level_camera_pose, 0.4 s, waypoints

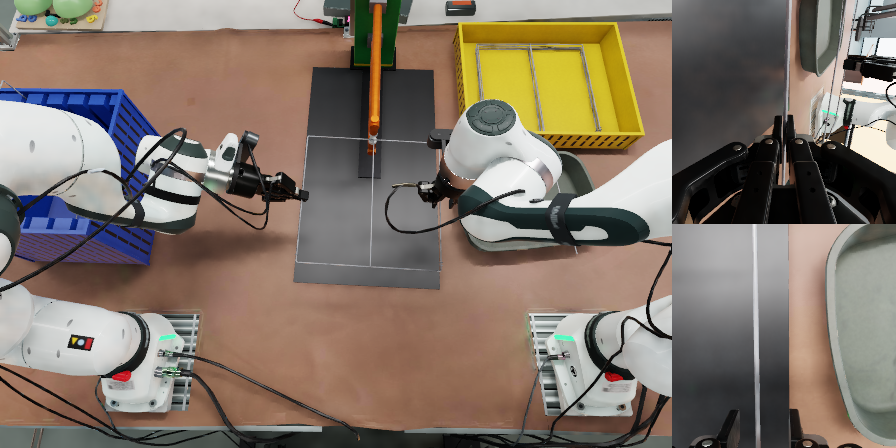R 219 871 353, 2 100 2, 100 -2 -7, 36. L -106 869 376, 88 47 -8, 47 -88 -3, 6. Camera 1041, -3 94 33, 100 3 0
R555718338502600502600498493036 L473717344588547492547412497006

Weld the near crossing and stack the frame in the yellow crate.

R554718338500600500600500494035 L473717344588547492547412497000
